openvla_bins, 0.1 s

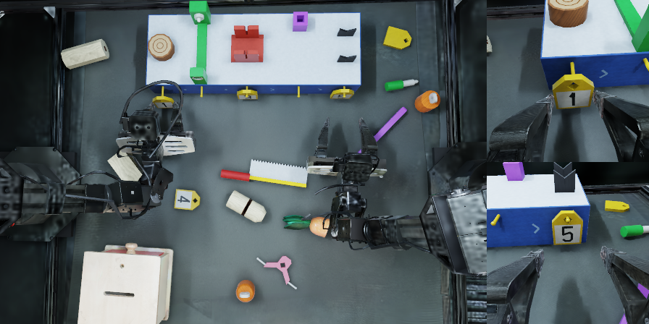R 206 -79 816, 5 -97 26, 100 4 -6, 60. L -169 -118 847, 3 -85 52, 100 0 -6, 41. Camera 868, -6 -8 -99

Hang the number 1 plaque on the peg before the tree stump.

128 128 128 128 128 128 255 128 127 128 128 128 128 126
